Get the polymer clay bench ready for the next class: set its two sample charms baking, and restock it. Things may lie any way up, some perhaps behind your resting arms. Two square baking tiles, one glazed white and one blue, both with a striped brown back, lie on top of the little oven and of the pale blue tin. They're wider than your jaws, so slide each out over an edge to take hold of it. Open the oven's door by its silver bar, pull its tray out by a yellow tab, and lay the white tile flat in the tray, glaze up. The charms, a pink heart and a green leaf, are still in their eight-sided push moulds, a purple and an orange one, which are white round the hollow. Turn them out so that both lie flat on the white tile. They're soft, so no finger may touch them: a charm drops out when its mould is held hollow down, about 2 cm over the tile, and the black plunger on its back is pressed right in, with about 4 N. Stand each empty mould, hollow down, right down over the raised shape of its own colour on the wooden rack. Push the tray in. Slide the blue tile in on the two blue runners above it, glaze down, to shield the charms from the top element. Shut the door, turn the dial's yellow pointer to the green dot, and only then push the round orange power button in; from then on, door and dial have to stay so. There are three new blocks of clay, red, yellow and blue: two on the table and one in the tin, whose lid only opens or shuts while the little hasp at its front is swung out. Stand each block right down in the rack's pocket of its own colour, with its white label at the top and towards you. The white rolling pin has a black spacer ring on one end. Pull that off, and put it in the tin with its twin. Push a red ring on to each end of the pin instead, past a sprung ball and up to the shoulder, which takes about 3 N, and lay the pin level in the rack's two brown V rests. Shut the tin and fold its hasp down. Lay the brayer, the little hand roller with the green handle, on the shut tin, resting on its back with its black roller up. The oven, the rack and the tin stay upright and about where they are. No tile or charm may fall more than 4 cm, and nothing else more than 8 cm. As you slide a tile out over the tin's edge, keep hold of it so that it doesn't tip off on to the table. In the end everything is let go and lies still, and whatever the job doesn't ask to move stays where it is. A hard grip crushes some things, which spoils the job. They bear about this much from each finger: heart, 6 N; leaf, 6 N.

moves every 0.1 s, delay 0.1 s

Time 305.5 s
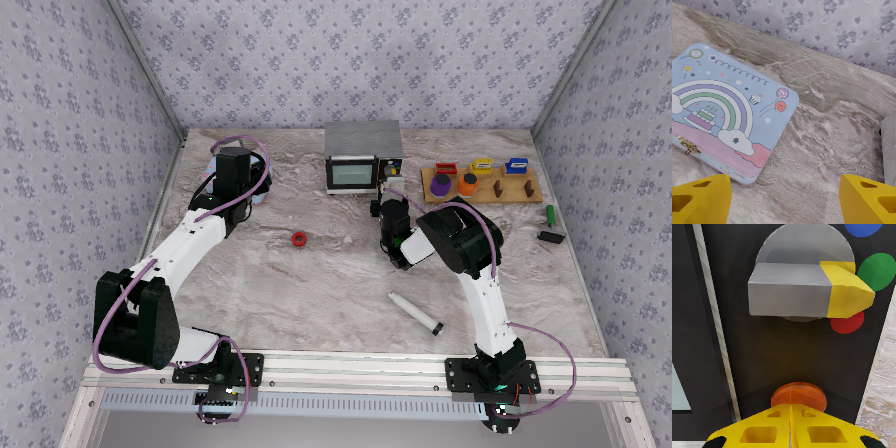C558 R523715415497513599600500503000 L435680398492556583596482521050

R501500508
R501500508
R501500508
R501500508
R501500508
R501500508
R501500508
R501500508
R501500508
R501501508
R503497495501502502500
R505494482502503503500
R506495471501502502500
R508493464
R503482469503501504500
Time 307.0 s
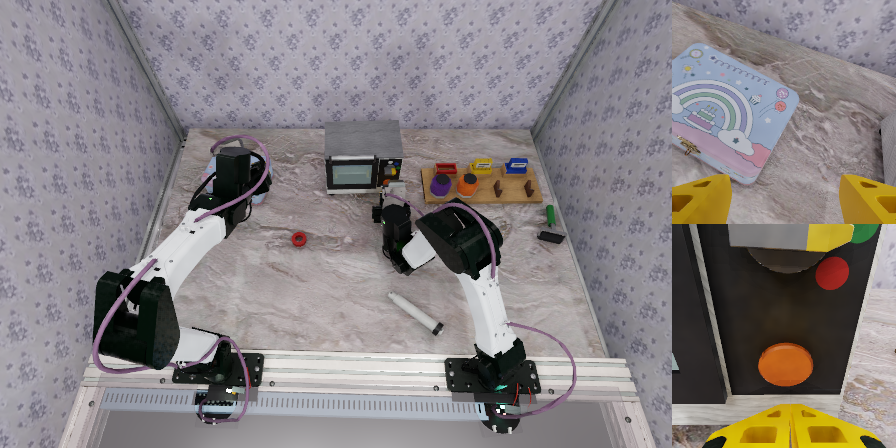C558 R525722408497520598600496504000 L435680398492556583596482521050

R501469476506502506518
R502466481507503506518
R504470481505503506513
R504476486505503505500
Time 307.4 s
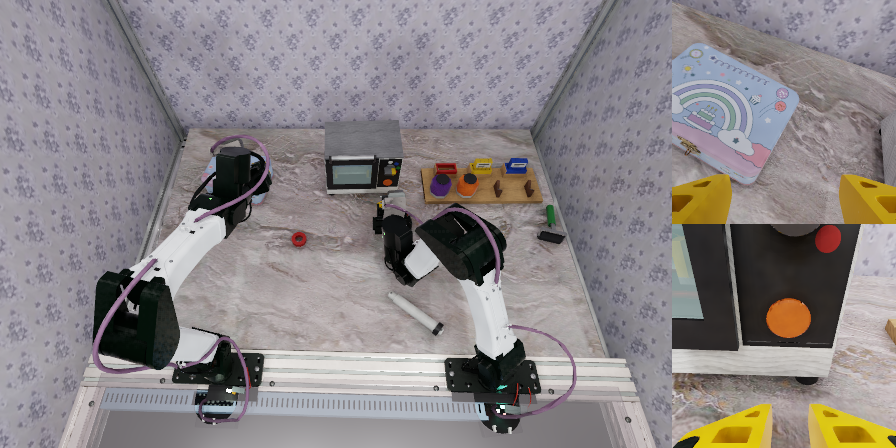C558 R525719403497520598600495505017 L435680398492556583596482521050

R501473483505501505522
R499470480505500505522
R499471482505500506511
R499473489505501506500
